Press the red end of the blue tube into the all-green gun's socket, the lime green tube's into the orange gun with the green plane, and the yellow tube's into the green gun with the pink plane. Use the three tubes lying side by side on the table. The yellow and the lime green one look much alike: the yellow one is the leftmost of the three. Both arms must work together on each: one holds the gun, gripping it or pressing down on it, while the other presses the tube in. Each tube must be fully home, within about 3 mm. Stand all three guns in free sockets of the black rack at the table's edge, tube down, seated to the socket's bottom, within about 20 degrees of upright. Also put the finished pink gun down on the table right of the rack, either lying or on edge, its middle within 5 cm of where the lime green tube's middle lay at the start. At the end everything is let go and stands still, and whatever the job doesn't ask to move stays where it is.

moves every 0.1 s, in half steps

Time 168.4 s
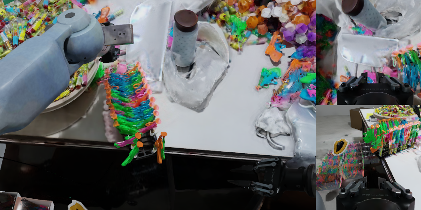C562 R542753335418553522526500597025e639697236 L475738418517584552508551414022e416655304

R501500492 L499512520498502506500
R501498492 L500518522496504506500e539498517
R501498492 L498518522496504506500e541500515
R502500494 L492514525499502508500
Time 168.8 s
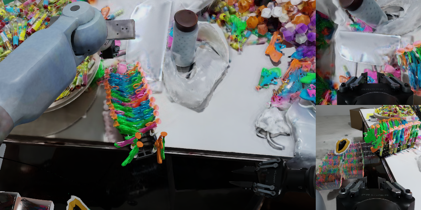C562 R542752334418553522526500597025e640696235 L474742422514586549504549413022e422656307

R502500494 L498516524499502508500
R503500492 L498518522496502506500
R502500494 L499510514
R500500494 L497512514500502504500
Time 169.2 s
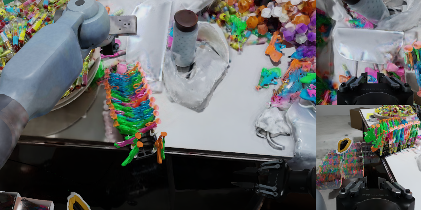C562 R543752333418553522526500597025e640695234 L473745426512587547503547412022e428659310

R501498492 L501520512
R503498492 L505526512498504504500
R503500492 L501522512
R501500492 L503516512
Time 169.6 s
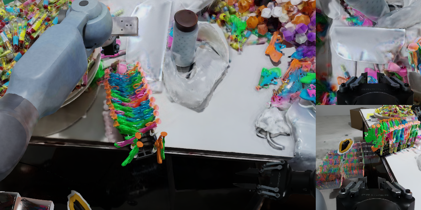C562 R544752333418553522526500597025e640695233 L473750428511588546501547412022e432662312

R501500492 L501516510498502504500
R500500494 L503516508
R500500494 L504514506
R500498494 L502514504
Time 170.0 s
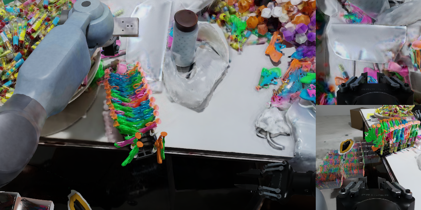C562 R545752332418553522526500597025e640694233 L473754430509589545500546411022e435665313

R500498494 L506512504
R500500494 L506510502
R500500494 L504508502
R500500494 L504508502
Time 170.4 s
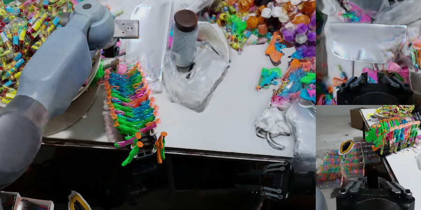C562 R546751332418553522526500597025e641694232 L473756430509589545500546411022e436667313

R500500494 L506508504
R500500494 L506508502e498516502
R500500494 L506508502e496514500
R498500494 L508508499
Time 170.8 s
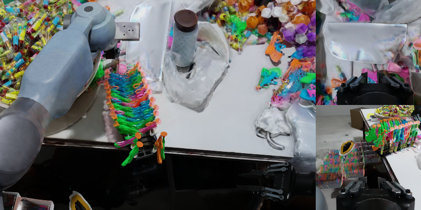C562 R546751331418553522526500597025e641694232 L473758430509589546500546411022e436669313

R498500494 L504506502
R500500494 L508506503
R500500494 L510506503
R500500494 L510506501
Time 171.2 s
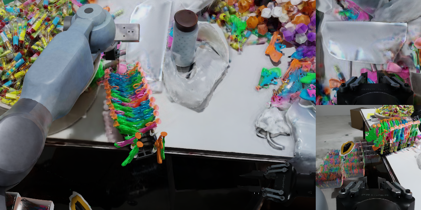C562 R547751331418553522526500597025e641693231 L473760431509589545500546411022e436670314

R498500494 L508504501
R498500496 L508500501
R498500496 L508498501
R498500496 L508496501
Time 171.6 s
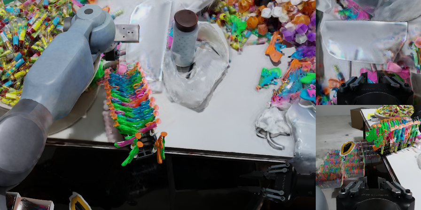C562 R547751331418553522526500597025e641693231 L472761431509589545500546411022e436671314

R498500496 L510496501
R498500496 L510496499
L506498500
L504498500
